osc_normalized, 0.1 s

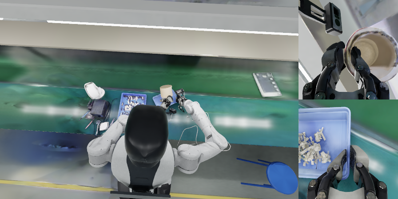R 533 -271 53, 64 38 -67, 48 -88 -5, 6. L 486 -186 159, 83 -46 30, 51 44 -73, 11. Camera 16 -23 1234, 37 2 -93, 7 -100 1

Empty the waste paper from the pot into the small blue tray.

[0.000, 0.000, 0.000, 0.000, 0.000, 0.000, 1.00, 0.000, 0.003, -0.006, 0.000, 0.005, -0.001, 1.00]
